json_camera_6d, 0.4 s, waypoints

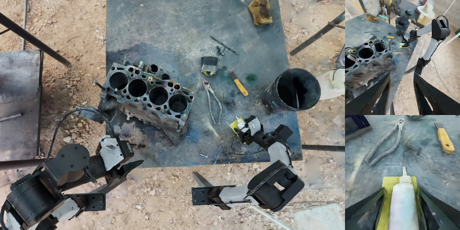R 342 54 970, -47 -45 76, 80 -58 15, 68. L -104 109 541, 75 -15 64, 47 80 -36, 48. Camera 981, 0 -17 -99
{"right": {"position": [0.342, 0.054, 0.970], "rotation": [-0.373, -0.674, -0.638, 0.799, -0.583, 0.148], "gripper": 0.068}, "left": {"position": [-0.104, 0.109, 0.541], "rotation": [0.459, -0.574, -0.678, 0.472, 0.804, -0.362], "gripper": 0.048}}

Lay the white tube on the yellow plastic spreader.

{"right": {"position": [0.348, 0.036, 0.906], "rotation": [-0.395, -0.652, -0.647, 0.800, -0.590, 0.107], "gripper": 0.068}, "left": {"position": [-0.104, 0.109, 0.541], "rotation": [0.459, -0.574, -0.677, 0.471, 0.804, -0.363], "gripper": 0.048}}
